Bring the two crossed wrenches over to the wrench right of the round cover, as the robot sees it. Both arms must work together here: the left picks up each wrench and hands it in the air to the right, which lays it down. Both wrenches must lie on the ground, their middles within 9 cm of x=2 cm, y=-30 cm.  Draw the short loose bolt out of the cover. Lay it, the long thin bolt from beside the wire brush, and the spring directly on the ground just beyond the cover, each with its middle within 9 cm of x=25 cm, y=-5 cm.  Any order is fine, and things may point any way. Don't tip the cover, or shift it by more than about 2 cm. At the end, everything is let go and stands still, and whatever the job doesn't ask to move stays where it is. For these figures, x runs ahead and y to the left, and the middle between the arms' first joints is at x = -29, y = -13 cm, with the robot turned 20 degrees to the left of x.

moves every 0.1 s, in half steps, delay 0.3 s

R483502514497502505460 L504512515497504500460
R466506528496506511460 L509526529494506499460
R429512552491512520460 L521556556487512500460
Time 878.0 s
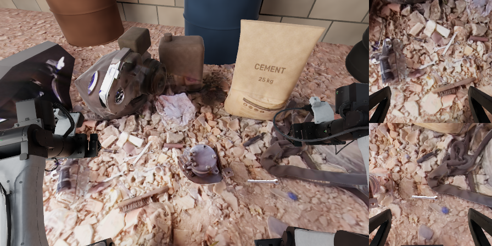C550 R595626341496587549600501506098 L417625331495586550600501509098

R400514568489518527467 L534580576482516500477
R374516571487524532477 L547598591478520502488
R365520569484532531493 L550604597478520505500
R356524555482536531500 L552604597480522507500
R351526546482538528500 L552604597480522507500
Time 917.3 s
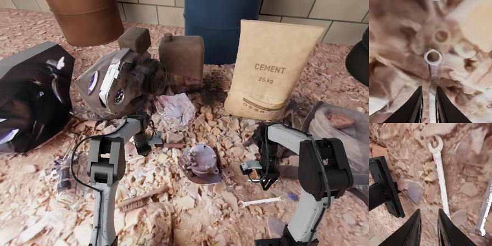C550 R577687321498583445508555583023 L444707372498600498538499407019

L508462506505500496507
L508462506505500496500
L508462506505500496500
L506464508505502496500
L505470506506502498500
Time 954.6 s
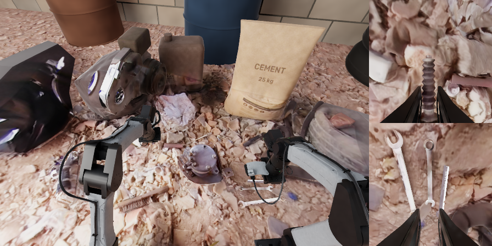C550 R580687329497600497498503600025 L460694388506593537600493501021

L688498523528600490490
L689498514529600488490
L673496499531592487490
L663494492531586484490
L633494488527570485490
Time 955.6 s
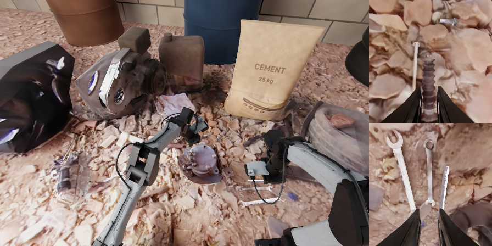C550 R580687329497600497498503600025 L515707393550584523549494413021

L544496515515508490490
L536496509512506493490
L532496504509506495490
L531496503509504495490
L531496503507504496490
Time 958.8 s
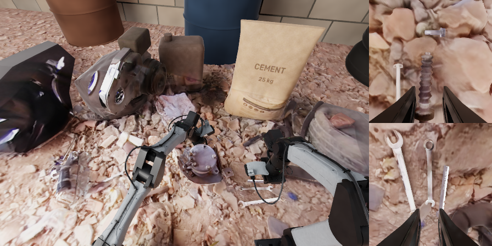C550 R580687329497600497498503600025 L523712393554581522541498409035

L503494503
L496474501
L487458497
L477432491
L468406487
L444382486
L423374486
L413384477
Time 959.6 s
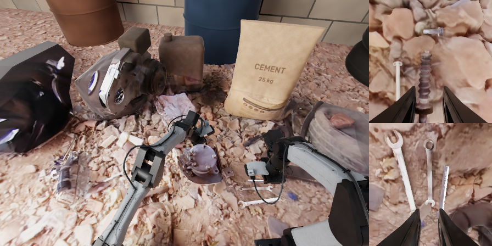C550 R580687329497600497498503600025 L522709392554581522541498409035

L414398472
L436424467
L456446466497506497500
L478470471497506497500
L492484475497506497500
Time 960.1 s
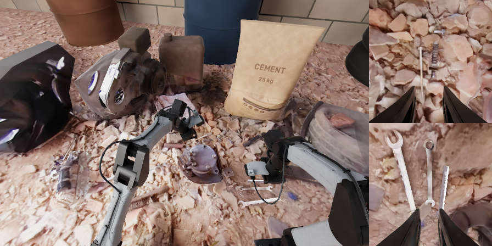C550 R580687329497600497498503600025 L507688391553581526543500410035

L496488483497506497500
L498484488499504496500
L499480490
L499482490
L498482491
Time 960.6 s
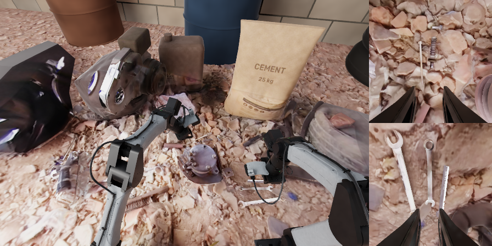C550 R580687329497600497498503600025 L503685388553581524542500409035

L498486494
L499492498
hold
L499506498
L499506498
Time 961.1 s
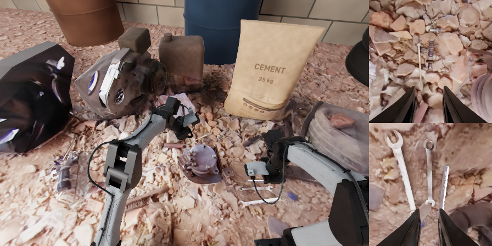C550 R580687329497600497498503600025 L503682387556580524540499409035

L499506498
L500504500
hold
hold
hold
hold
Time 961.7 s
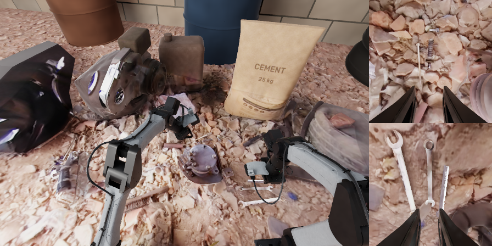C550 R580687329497600497498503600025 L503683387556580523540499409035

hold
hold
hold
hold
hold
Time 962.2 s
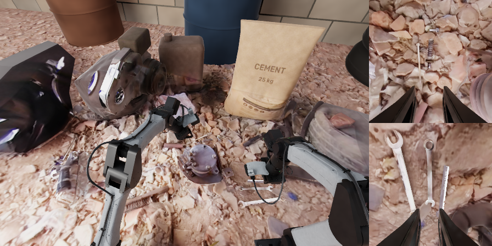C550 R580687329497600497498503600025 L503683387556580523540499409035

hold
hold
hold
hold
hold
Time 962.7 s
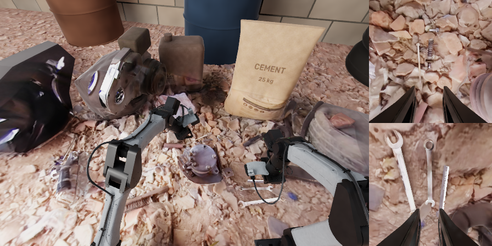C550 R580687329497600497498503600025 L503683386556580523540499409035

done
